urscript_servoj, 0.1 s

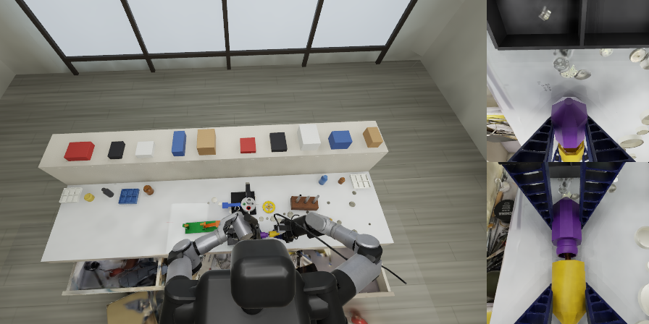R joints -42 -65 69 -88 59 -41 -3, 297 -160 18, -3 69 -72, 100 4 0, 31. L joints -44 18 -54 -90 46 73 -66, 293 -83 17, 1 -34 -94, 100 3 0, 31. Camera 31 19 1317, 49 -2 -87, -5 -100 0
servoj([-0.7246, -1.1302, 1.2013, -1.5341, 1.0324, -0.7090, -0.0565]) # right
rq_move(179) # right
servoj([-0.7601, 0.3104, -0.9461, -1.5694, 0.7983, 1.2661, -1.1589]) # left
rq_move(179) # left

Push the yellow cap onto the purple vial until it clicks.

servoj([-0.7273, -1.1272, 1.2037, -1.5357, 1.0354, -0.7073, -0.0528]) # right
rq_move(255) # right
rq_move(255) # left
